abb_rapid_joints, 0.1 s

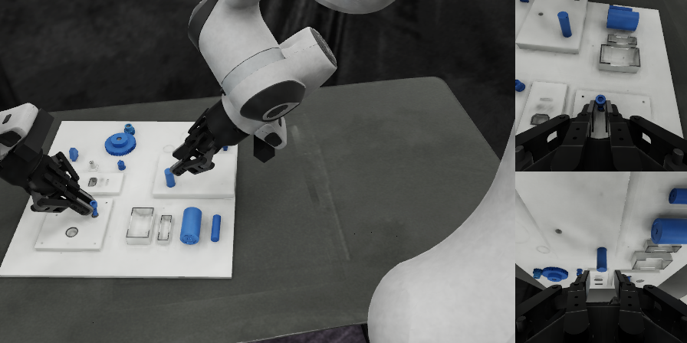R joints -19 27 40 -131 75 156 1, 506 14 86, 13 69 -71, -98 18 0, 32. L joints 11 24 -5 -129 -45 129 94, 471 193 46, -14 -60 -79, -99 13 8, 11. Camera -120 -5 707, 67 -13 -73, -18 -98 1
T_ROB_R: MoveAbsJ [-19.3,26.6,39.9,-131.3,74.7,156.1,0.9], vmax, fine, tool0;
T_ROB_R: g_MoveTo 31.7;
T_ROB_L: MoveAbsJ [10.5,24.2,-4.6,-129.4,-45.2,128.9,94.3], vmax, fine, tool0;
T_ROB_L: g_MoveTo 11.3;

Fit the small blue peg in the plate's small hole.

T_ROB_R: g_MoveTo 31.6;
T_ROB_L: MoveAbsJ [10.3,23.1,-4.3,-130.2,-45.0,129.0,93.9], vmax, fine, tool0;
T_ROB_L: g_MoveTo 0.5;
